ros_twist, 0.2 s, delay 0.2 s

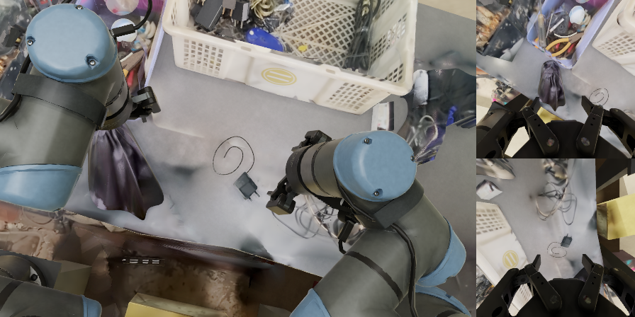R 328 -118 181, 15 8 -99, -95 29 -12, 88. L 332 189 199, 6 3 -100, 56 -83 2, 87. Camera 150 40 849, 26 -10 -96, 22 -96 16

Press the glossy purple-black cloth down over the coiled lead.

right_twist: {linear: {x: 0.000, y: -0.006, z: -0.161}, angular: {x: 0.13, y: 0.08, z: -0.40}}
right_gripper: {position: 0.088}
left_twist: {linear: {x: 0.001, y: 0.002, z: -0.077}, angular: {x: -0.03, y: 0.04, z: 0.07}}
left_gripper: {position: 0.087}
